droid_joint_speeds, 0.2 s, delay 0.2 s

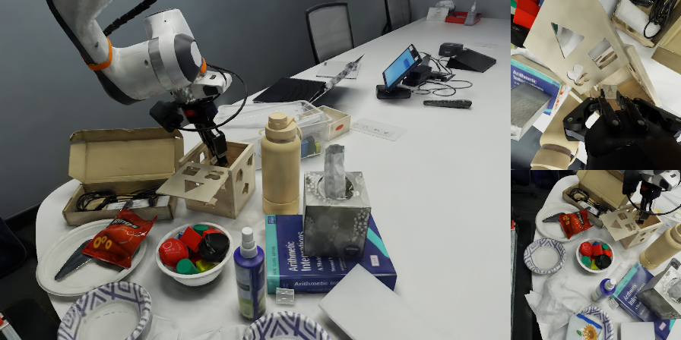R joints 23 23 -1 -117 -23 144 61, 584 203 130, 17 -17 -97, 38 92 -10, 29. Camera 69 -349 558, 65 55 -53, 63 -78 -4

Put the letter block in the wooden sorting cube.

[0.01, 0.13, -0.03, 0.06, -0.02, 0.05, 0.02, 1.00]
